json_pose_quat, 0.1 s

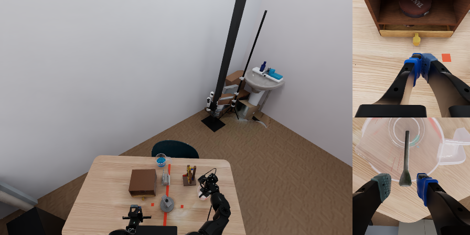R 323 -282 104, -11 -7 -99, 66 -75 -2, 34. L 224 162 102, 82 3 -57, 4 -100 1, 1. Camera -54 -70 1204, 71 1 -71, 2 -100 1
{"right": {"position": [0.323, -0.282, 0.104], "rotation": [0.013, 0.933, 0.355, -0.062], "gripper": 0.034}, "left": {"position": [0.224, 0.162, 0.102], "rotation": [0.007, -0.885, -0.021, -0.465], "gripper": 0.001}}

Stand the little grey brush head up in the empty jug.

{"right": {"position": [0.322, -0.283, 0.112], "rotation": [0.014, 0.933, 0.353, -0.066]}}
